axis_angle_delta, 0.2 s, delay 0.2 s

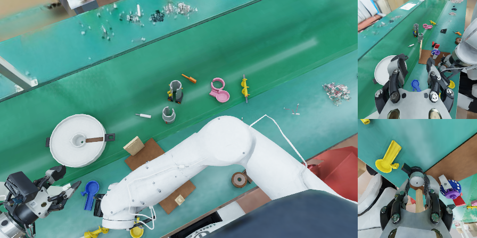R 255 146 83, 1 0 -100, 89 -47 1, 37. L 388 261 285, 41 -85 -35, -90 -43 0, 51. Camera 216 4 910, 29 -14 -95, -44 -90 0

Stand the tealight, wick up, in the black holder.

right position: -0.2 0.1 -0.2; rotation: 0.68 0.29 -0.67 0.8; gripper: 0.0
left position: 0.0 0.0 0.0; rotation: 0.72 -0.15 -0.68 0.1; gripper: 5.2
